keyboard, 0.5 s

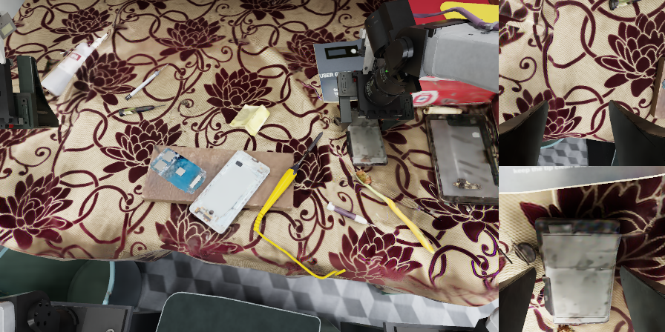R 228 541 352, 0 96 29, 100 -1 1, 86. L -367 397 279, 2 83 56, 100 0 -4, 61. Camera 558, -3 90 43, 100 3 0

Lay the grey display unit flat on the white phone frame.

R> a1 x40 L> x1
